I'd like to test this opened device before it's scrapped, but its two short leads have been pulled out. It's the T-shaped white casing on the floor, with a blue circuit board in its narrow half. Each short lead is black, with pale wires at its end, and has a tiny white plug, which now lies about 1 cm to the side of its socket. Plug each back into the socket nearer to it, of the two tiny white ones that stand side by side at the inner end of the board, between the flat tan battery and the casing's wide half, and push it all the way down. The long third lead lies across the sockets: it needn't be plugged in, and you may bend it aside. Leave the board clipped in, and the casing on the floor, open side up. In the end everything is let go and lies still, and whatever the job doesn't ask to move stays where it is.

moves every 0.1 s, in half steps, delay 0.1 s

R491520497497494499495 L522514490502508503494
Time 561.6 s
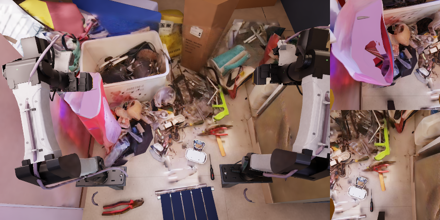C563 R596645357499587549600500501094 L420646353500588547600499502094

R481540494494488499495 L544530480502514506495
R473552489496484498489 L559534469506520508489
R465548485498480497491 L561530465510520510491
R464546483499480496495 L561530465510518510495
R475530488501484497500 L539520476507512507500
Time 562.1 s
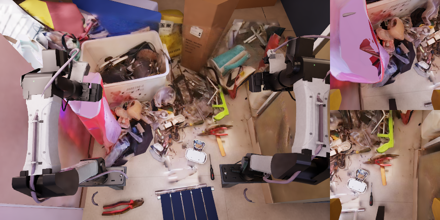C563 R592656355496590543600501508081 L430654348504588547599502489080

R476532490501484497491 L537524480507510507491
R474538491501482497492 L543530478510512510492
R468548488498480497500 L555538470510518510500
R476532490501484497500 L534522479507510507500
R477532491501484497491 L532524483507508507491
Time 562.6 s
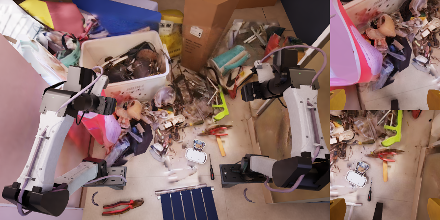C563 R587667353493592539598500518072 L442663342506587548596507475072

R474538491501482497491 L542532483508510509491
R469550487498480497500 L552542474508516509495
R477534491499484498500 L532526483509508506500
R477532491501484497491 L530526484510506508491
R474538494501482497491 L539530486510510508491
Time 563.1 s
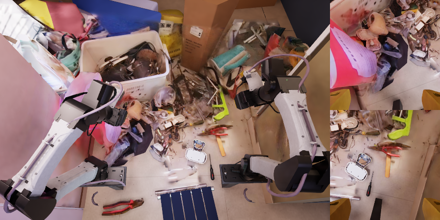C563 R583677351490593534596500527061 L452671338508587549592513463061

R470550489498480497500 L549542479510514508500
R480534492499484498500 L531526489509506506500
R480536492499484498491 L531528489509506506492
R475542495499482498491 L541532489512510507492
R469556490496480498500 L550548481510516508500
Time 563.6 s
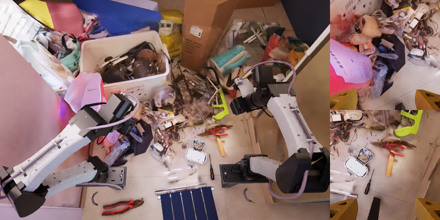C563 R578687349488595530593500537049 L461680333510585551586518452049

R478540493497484499500 L533534487507508507500
R480542492496484498492 L531534489507508507491
R477548494496482498492 L539538490509510506491
R472560490493480497500 L549552483508516509495
R480546492494484499500 L532538490506510508500
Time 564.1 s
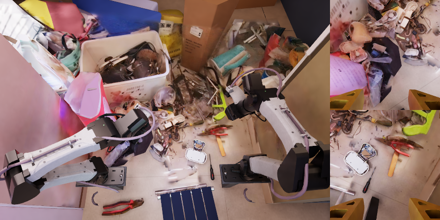C563 R574697348486596526588500547039 L472690329513584552578524443039

R480544492494484499491 L532538490507510507491
R477550494494482499491 L540542492509514506491
R472562490492480498500 L548556484508518512500
R478546489493484500500 L531540489507512510500
R479544490496484501491 L531540489508512509491
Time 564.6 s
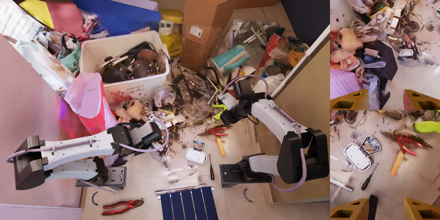C563 R570709346485597519583502555030 L481701325514584552569529434030

R477548494496482501491 L539544490509514506491
R472562488493478500500 L546560486507518510500
R478546489493482500500 L528544491507514510500
R478546489493482500491 L528544491507516510491
R474550494494482502491 L538548491508520509491
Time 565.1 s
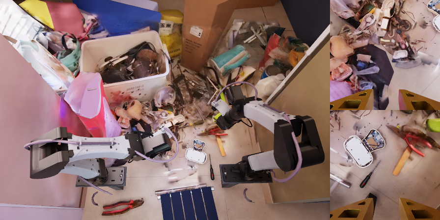C563 R567719345485598514578503563019 L489711322517584552561533428019

R472562488491478501500 L544562487509524513500
R478546486491482501500 L525546490506518513500
R479546487494482502500 L525546490508518512500
R476550493495482503500 L536550492510520510500
R474564486491478501500 L541566486509526513500
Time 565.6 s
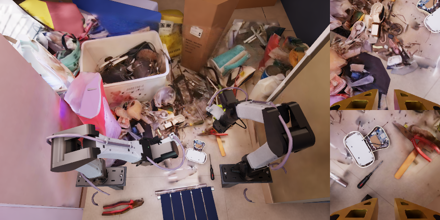C563 R564730344485598510571504570013 L497722319520583552551537422013

R480546485491482501500 L526548492506520513500
R481546486491482501500 L533544495508520512500
R478550493494482502500 L544548494508522509500
R476564490491478501500 L555562492508526509500
R479544490494482502500 L547538497508520504500
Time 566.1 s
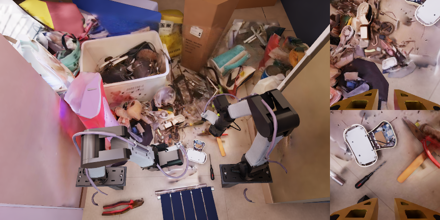C563 R561742342486599502564507577013 L502737316520584551538542417013

R479544495495482503500 L549538498508520504500
R475548503498482504500 L555546496508524504500
R474562498492480503500 L562562494509528506500
R476542504495482503500 L544546494507522507500
R475542512498482504500 L545546496507522507500
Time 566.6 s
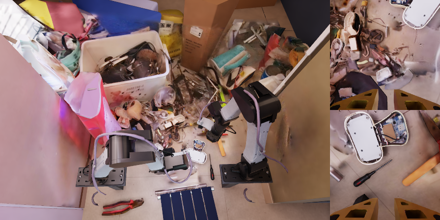C563 R560754338488599494556512582013 L508749315522583551525546415013

R472548516499480506500 L555552496508524504500
R472562509496478505500 L560566495506526505500
R477544506498482504500 L540550495506522508500
R478544507498482504500 L540550495505524507500
R476552511498482504500 L550558495505526504500
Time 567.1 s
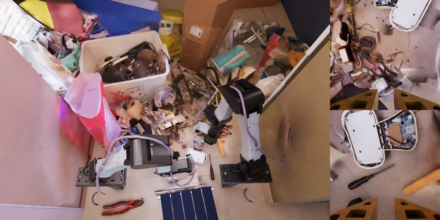C563 R558765338489599489547515587013 L514762315523583550512549414013

R476566511495478503500 L554574494505528507500
R481548504495482503500 L538556491503524508500
R480546506498482504500 L539554493503524505500
R481546511499482506500 L547552494502524503500
R481550511498482504500 L544558494503524505500
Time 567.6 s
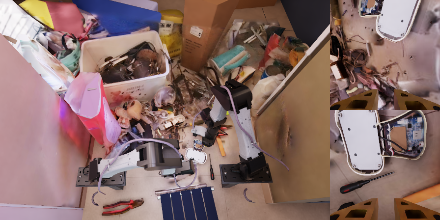C563 R556776338491598484539518590013 L519774315526583550499552414013

R485544506496484505500 L534552494502522506500
R483536507498486504500 L533540495502518503500
R485528506499488506500 L534532496500516500500
R485524506499490506500 L532526497500514500500
R487520506499492506500 L528524495500514500500
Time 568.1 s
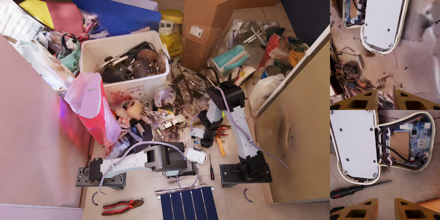C563 R556784338493598481532520592013 L523783315527583548489553416013

R486520507501492504500 L527522496500512500500
R486518507501492504500 L524520496500510500500
R486518505498492504500 L525520497499510498500
R486518505498492504500 L523520499499510498500
R487514506501494504500 L522516497499508498500
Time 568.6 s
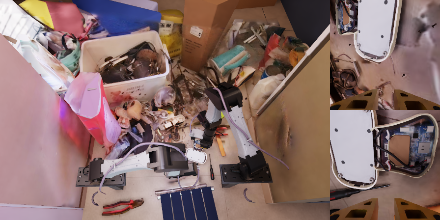C563 R556787339493598480529521593013 L525787315528583548484553417013

R489510502501496504500 L519510496499506498500
R488506501 L519504496
R488504501 L518504498
R488504501 L515504497
R488504501 L517504496
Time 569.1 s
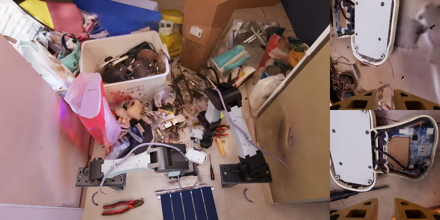C563 R556788339493598480529521593013 L525788314529583547483553417013

R491504501 L512504497
R492504503 L508504497
R495502503
R497500502
hold
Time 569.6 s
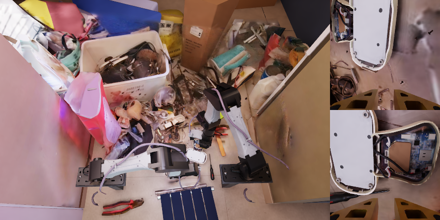C563 R554788339492598480527522594013 L527789314530584546482552417013

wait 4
R498514501
R496526501
R497526499
R498524494
R498522497
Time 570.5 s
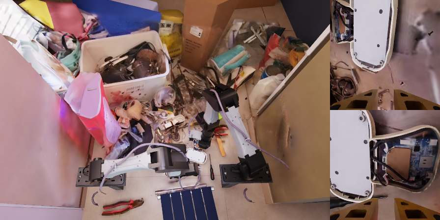C563 R554792339492598480526522594013 L527789314530583546482552417013

R496522498
R498518497497502499500
R498516497
R499516496
R501514494
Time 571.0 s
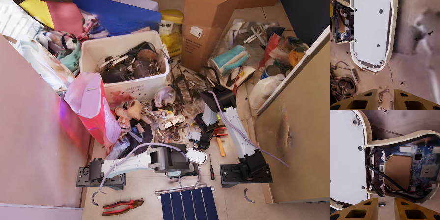C563 R553796339492598480526522594013 L527789314530583546482552417013

R501512494
R501508497
R499506498
hold
hold
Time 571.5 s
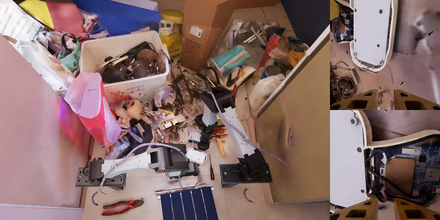C563 R553797338492597479525522594013 L527789314530583546482552417013

hold
hold
R501504497
R499506498
R499506498
R499506498500498500500
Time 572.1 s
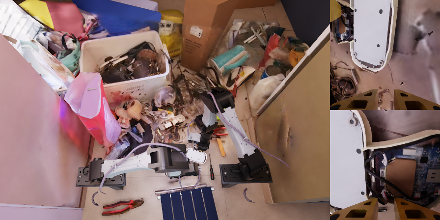C563 R553798338492597479527522594013 L527789314530583546482552417013

R500506500
R500504500
hold
R500502500
hold
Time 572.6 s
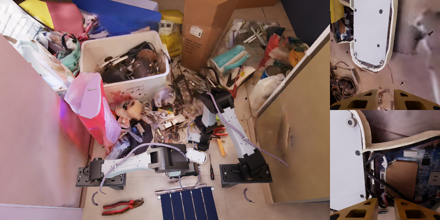C563 R553799338492597479526522594013 L527789314530583546482552417013

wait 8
R501500497
R501500497500500500495
R501500497500500500495
R502500496500500500495
R502500496500500500495
R504500495
R504500495
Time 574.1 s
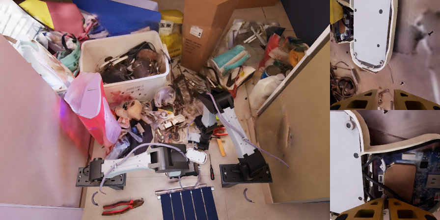C563 R552799338492598480526522594003 L527789314530583546482552417013

R504500495
R504500495497500499505
R502500496
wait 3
R498498501
R498496501
R498494501
R497492502
R496490501
R494490502
R496490501
R494488502
R493490500
R494490502
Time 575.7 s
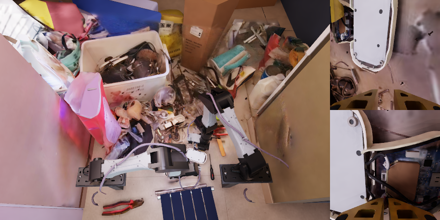C563 R553799337492597479525522594003 L527789314530583546482552417013

R494490502
R493490505
R493490507
R492492510
R493492512
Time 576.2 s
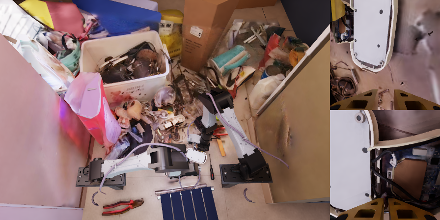C563 R553799336492597478525523594003 L527789314530583546482552417013

R495496511
R497498507
hold
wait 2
R498500504504486502500
R496500505503474505500
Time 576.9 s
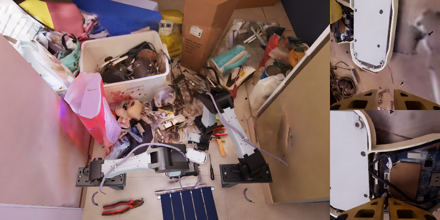C563 R552798337491597479525523594003 L527789314530583546482552417013

R495500506505462507500
R495500506506456508500
R492500510507454510500
R491500511505452511500
R489500512505452511500
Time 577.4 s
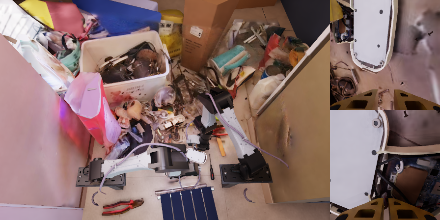C563 R552798337492597479505522597003 L527789314530583546482552417013

R489500512505450511500
R489502512506450513500
R489502512506450513500
R492502510506464508500
R494502509503476505500
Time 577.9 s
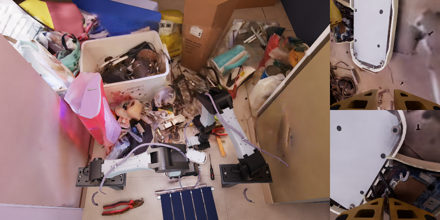C563 R550798338492597478477519595003 L527789314530583546482552417013

R497502507502486503500
R497502507502492503500
R497502507503494501500
R497502507
R497502507
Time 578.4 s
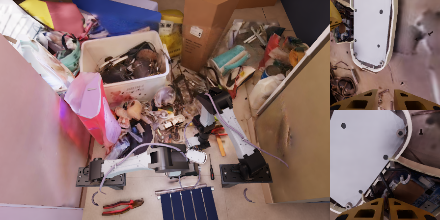C563 R550798338492597478470518594003 L527789314530583546482552417013

R499502506
hold
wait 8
R503502498500498500500
hold
R502502496498496501500
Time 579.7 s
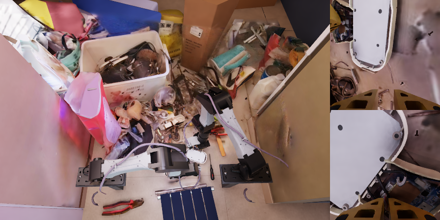C563 R550798339492597479469517593003 L527789314530583546482552417013

R502502496499494503500
R503502498499494503500
R502504496499494503500
R501504497
R502504496
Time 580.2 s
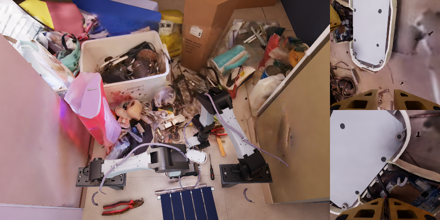C563 R550798339492597479465517592003 L527789314530583546482552417013

R502504496
R502504496
R502504496
R501504494
R501504494
R503502493
R503502493
R502502492
R500502493
R502502492
R501502494
R501502494
R499500496
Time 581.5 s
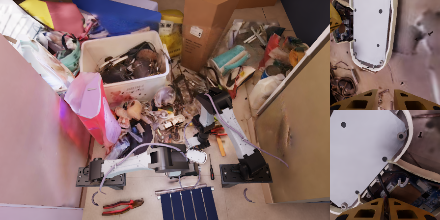C563 R550798338492597479464517592003 L527789314530583546482552417013

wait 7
R503500501500496500500
R503500501500492500500
R501500502501490502500
R501500504504488502500
R502500506504488502500
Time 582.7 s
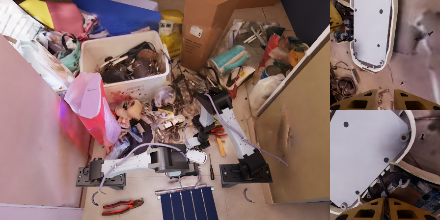C563 R549799338491597478462517591003 L527789314530583546482552417013

R502500503501488502500
R504500502501490502500
R504502502501494502500
R504502502
R504502499
